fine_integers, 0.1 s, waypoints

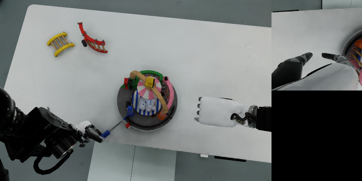R 304 -215 109, -7 -9 -99, 8 99 -9, 20, tips -25 137 200, -32 175 214, -39 127 163, -60 130 156, -82 134 150. L 228 136 -3, -7 -78 -62, 50 51 -70, 13, tips 28 119 189, 30 169 199, 37 127 148, 58 132 142, 80 136 135. Camera 184 -1 773, 29 4 -96, 9 -100 -1
30448,-21523,10880,-1253,-30692,1406,1972,-2519,13718,19964,-3241,17477,21419,-3900,12739,16316,-6031,13028,15610,-8159,13385,15037,22827,13565,-275,7396,25857,-12863,1297,2838,11886,18877,3044,16937,19892,3693,12700,14822,5838,13203,14154,7955,13603,13493

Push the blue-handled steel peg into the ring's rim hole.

30475,-21603,10835,-1248,-30682,1418,2500,-2511,13800,19920,-3242,17444,21417,-3894,12739,16302,-6031,13028,15610,-8158,13384,15032,22997,13329,-258,7451,25906,-12925,0,2834,11861,18881,3044,16933,19892,3688,12700,14811,5838,13203,14153,7955,13603,13492
